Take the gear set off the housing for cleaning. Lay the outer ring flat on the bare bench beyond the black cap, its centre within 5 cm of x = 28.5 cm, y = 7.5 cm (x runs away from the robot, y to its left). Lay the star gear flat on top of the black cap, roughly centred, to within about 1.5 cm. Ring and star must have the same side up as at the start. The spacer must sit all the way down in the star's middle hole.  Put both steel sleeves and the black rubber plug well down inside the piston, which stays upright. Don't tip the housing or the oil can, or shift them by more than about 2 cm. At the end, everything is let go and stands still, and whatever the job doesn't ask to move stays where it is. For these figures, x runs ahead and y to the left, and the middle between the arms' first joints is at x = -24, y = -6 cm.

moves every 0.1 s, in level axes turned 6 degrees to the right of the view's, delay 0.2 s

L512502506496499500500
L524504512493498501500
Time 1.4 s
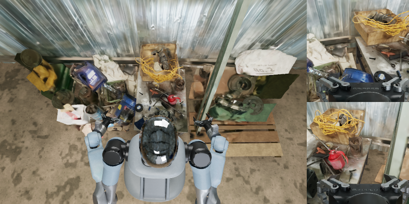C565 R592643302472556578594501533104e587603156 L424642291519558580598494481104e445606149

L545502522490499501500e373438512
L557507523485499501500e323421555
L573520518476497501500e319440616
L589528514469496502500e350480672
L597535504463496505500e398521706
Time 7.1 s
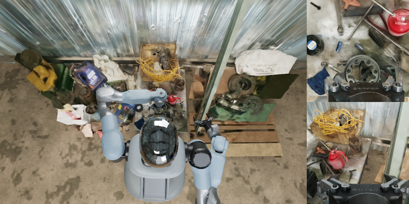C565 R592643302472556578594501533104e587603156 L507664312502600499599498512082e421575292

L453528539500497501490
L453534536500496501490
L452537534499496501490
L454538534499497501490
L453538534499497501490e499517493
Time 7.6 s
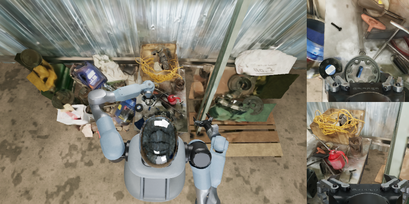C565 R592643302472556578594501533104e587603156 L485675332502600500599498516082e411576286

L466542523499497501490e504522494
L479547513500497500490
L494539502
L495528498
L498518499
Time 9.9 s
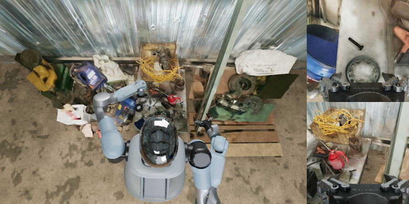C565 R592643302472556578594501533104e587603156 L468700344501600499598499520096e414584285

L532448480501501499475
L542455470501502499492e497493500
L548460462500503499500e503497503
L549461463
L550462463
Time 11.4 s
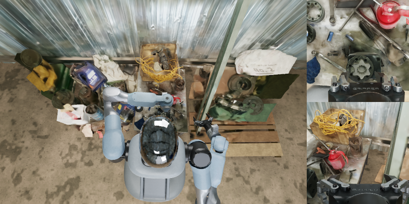C565 R592643302472556578594501533104e587603156 L521660302502600500599498517062e431578296

hold
L499508500
L499516500
L498520499
L499519499499499500500
L499515499
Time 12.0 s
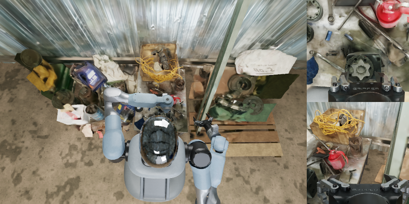C565 R592643302472556578594501533104e587603156 L521664302502600500599498517062e432580295

L499512500
L500507500
L500505500
L501502500500500500460
L500501499500500500460e502496502
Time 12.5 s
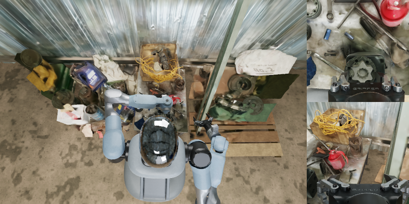C565 R592643302472556578594501533104e587603156 L521670302502600500598498518062e432582295

L500500499500500500469e501496502
L500500500500500500479
L500500500500500500479
L500500500500500500479
L500497500
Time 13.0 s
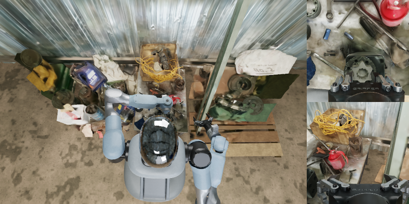C565 R592643302472556578594501533104e587603156 L521671301502600500598498518042e432582295

L500494500
L500489500
L501485502
L501484502
L501484502
L501490502
L501495503
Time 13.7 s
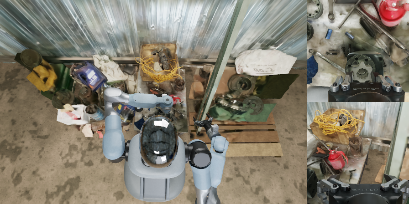C565 R592643302472556578594501533104e587603156 L521666301502600499598499518042e432580296

L500498501
L500498501
hold
hold
hold
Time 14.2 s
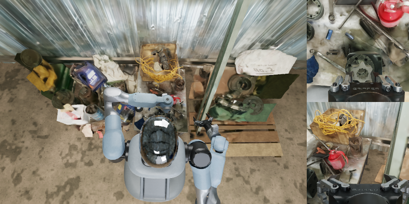C565 R592643302472556578594501533104e587603156 L521664301502600499598498518042e430578295

hold
L488499505
L475498509
L457498516
L448499518
L440506521
L439513521
L438522520
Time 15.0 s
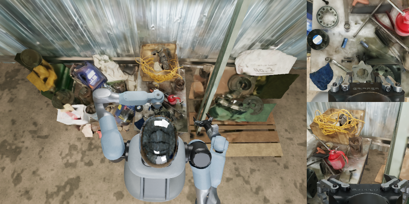C565 R592643302472556578594501533104e587603156 L503664308502600499598498518042e416575289

L440528520
L440533518
L440535517
L455542512e489515482
L469548507e498521490
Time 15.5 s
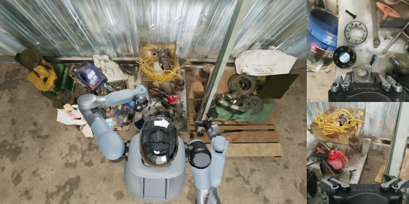C565 R592643302472556578594501533104e587603156 L473675319503600500598497517042e399574276

L486541500
L492530499
L499520498
L499515497
L499510497
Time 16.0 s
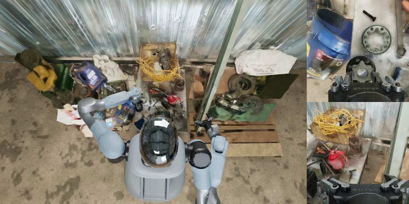C565 R592643302472556578594501533104e587603156 L462692323503600500598497519042e397580272

L500507497
L500504498500501501519
L500503498500501501519
L500502498499501500516
L500502497499501500505
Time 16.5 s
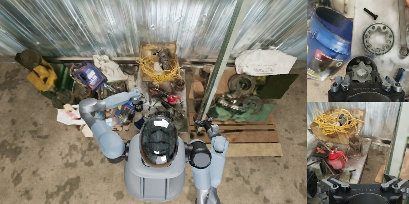C565 R592643302472556578594501533104e587603156 L461695323502600500598498518050e398581272

L500502498
L501502498
hold
hold
hold
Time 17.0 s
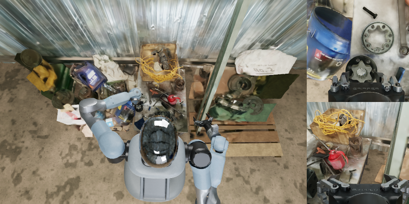C565 R592643302472556578594501533104e587603156 L462696322502600500598498517060e398581272

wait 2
L500489500
L500477500
L507460500501500500478
L514450499501500500478
L534453494501500499485
L546460489
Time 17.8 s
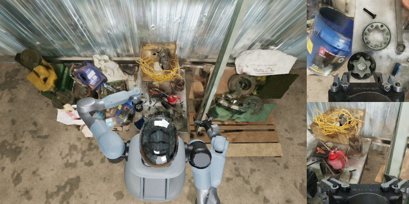C565 R592643302472556578594501533104e587603156 L463686321501600498598499518048e397578273

L556465483
L555467484
L557470483
L557474482
L559482481
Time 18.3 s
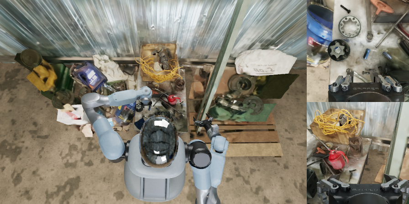C565 R592643302472556578594501533104e587603156 L486668313501600499598499519039e405575281

L559489481
L552496483
L545502485
L530504490
L519504493
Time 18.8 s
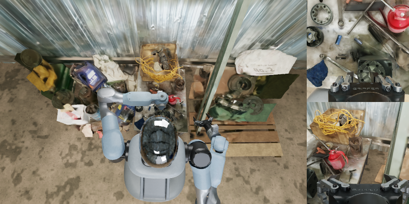C565 R592643302472556578594501533104e587603156 L514662304502600500598498518039e424578293

L507502498
L502501499
hold
hold
hold
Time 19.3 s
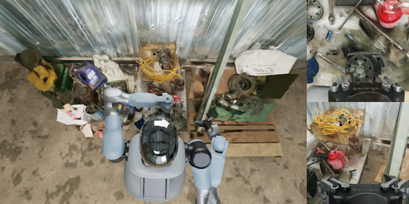C565 R592643302472556578594501533104e587603156 L521663302502600499598498518039e432580295

hold
L499508499
L498517498
L498518497
L498514499
L500508500
L500505500
L501502500501500500469e501495502
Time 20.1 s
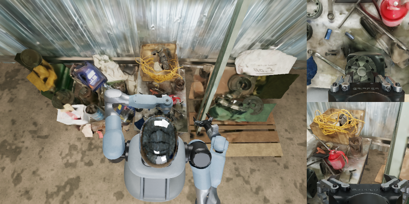C565 R592643302472556578594501533104e587603156 L521669301502600499598499518039e432583295

L501500500501500500469e501495502
L501498500500500500479
L501499500500500500488
L501499500500500500488
L501499501500500499488
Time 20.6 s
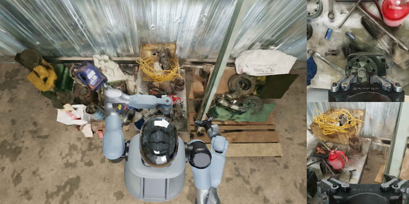C565 R592643302472556578594501533104e587603156 L520671301501600500598499519021e432582295

L500495501
L500491501
L500486500
L500483500
L500489501
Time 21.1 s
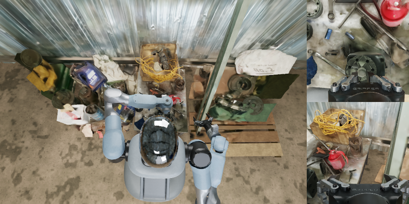C565 R592643302472556578594501533104e587603156 L521668301502600500598498518021e432581295

L500496501
hold
hold
L487499504502500501490
L475498509504500501490
L457498516506500501490
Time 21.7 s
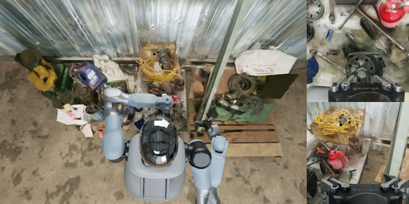C565 R592643302472556578594501533104e587603156 L520665301502600500598498518021e429579295

L445498519508501501490
L437502520509500502490
L437505519509501502490
L436511519509501502490
L436514520509500501490
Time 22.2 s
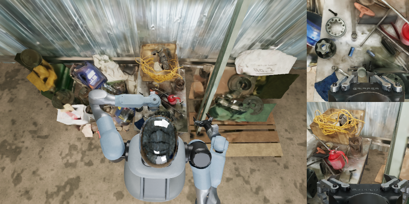C565 R592643302472556578594501533104e587603156 L495665311500599514598498518021e410574285

L438521518509500501490
L440526516509500502490
L461538505503500502490
L480547500
L493538499
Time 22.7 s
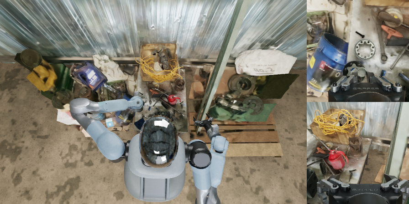C565 R592643302472556578594501533104e587603156 L465674323498595531598497517021e390571268

L495527498
L500513499e501511497
L500506498e500508496
hold
hold
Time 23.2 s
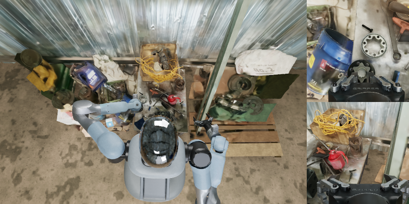C565 R592643302472556578594501533104e587603156 L462687323497595530598498517021e391576267

hold
L499503500
L499505500
L499506499
L500505499
L501505499
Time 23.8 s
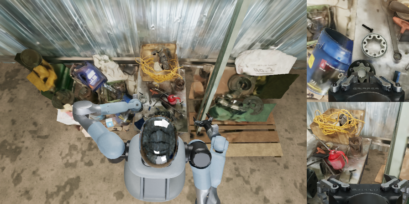C565 R592643302472556578594501533104e587603156 L461688323497595530598498517021e391577266

L501506499499500499490
L501506498
L500505498495500499490
L501505498491500499490
L500502504488500499490
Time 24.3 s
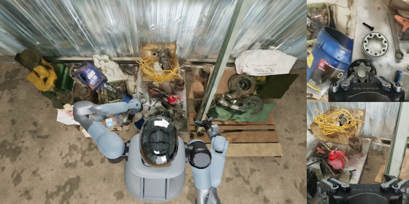C565 R592643302472556578594501533104e587603156 L461690322498596528598497517021e392577267

L500500507487500498490
L499499509487499498490
L499499508486499498490
L499499508492499499490e508504508
L498499509e503505501
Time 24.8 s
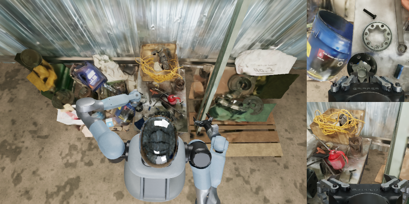C565 R592643302472556578594501533104e587603156 L462692321501600503598498517021e395577272

hold
hold
hold
hold
L501500500500500500514
L501500500500500500510
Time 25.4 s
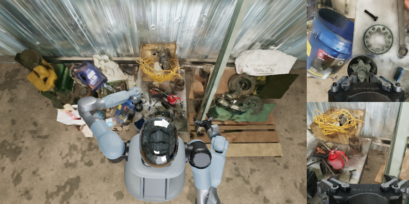C565 R592643302472556578594501533104e587603156 L461692323502600499598498519021e397577273

L501500500500500500508
hold
hold
hold
L500488500
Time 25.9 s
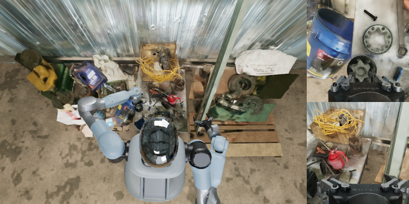C565 R592643302472556578594501533104e587603156 L461692323502600499598498518030e397577273

L499477500
L489462500
L478454498
L461458496
L451465494
L451472493
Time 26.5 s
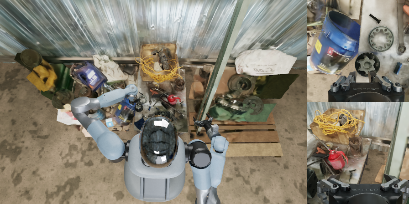C565 R592643302472556578594501533104e587603156 L454677321501600499598499518030e391570268

L460475495
L473483496
L482489498
L494494499
L498497501
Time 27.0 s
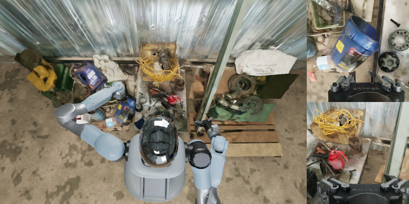C565 R592643302472556578594501533104e587603156 L434666318501600499598499519030e380562253

L501498500
hold
hold
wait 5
R489504507496499498460
R478508514491498497460
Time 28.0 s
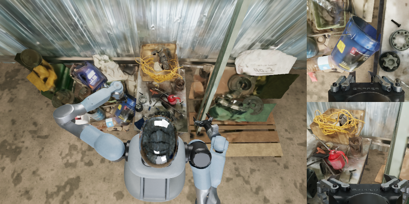C565 R592643302472556578594501533104e590602157 L433665318502600499598499519030e379561252

R458508525487494495460e641439558
R448512531484493493460e688396617
R436530527474491489461e682378691
R425543526467491486473e632401739
R434552522462492480488e576413761
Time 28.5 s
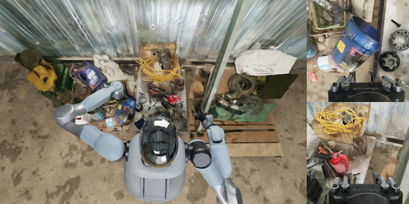C565 R579642314470563571593503537043e619595174 L433665318502600499598499519030e379561252

R475552507465495474500e543414711
R498560509461497464500e510399720
R509566512462493454500e478374728
R510569518464487446500e440346738
R508571520467479439500e398318741
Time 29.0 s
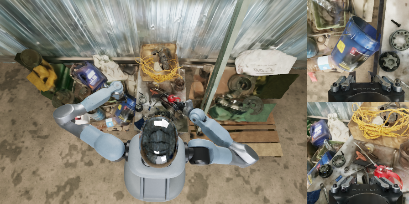C565 R533645322447569550581523553024e641591231 L433665318502600499598499519030e379561252

R509571524471471433500e348288735
R519573533478465427500e298263712
R534574548486461424500e249252672
R558581570496465426500e245279626
R577584600507472430500e255320575
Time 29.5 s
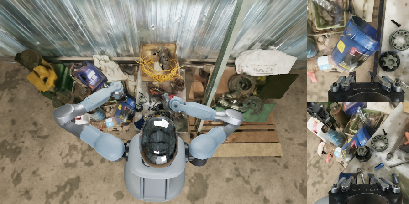C565 R493658304443582503561539569024e619581281 L433665318502600499598499519030e379561252

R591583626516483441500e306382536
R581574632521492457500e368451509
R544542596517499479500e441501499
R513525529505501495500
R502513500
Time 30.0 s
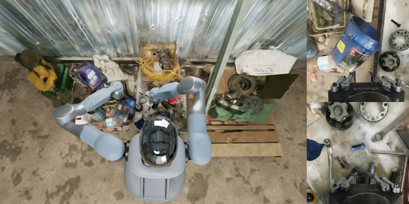C565 R506690322501600493550505587024e557543311 L433665318502600499598499519030e379561252

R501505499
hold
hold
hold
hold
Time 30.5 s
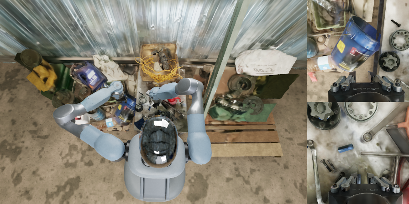C565 R508695325503600495550502586024e555547312 L433665318502600499598499519030e379561252

R507500497492500504500
R513500493485500509500
R521499501485502509500
R517499501486502509500
R509501500493501505500
R505501503
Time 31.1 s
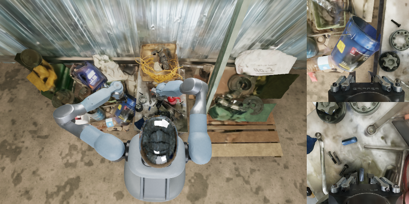C565 R512695322492597475548525584024e561548312 L433665318502600499598499519030e379561252

hold
hold
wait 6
R501506497498498501500
R503513494496496502500
R504517494497498501500
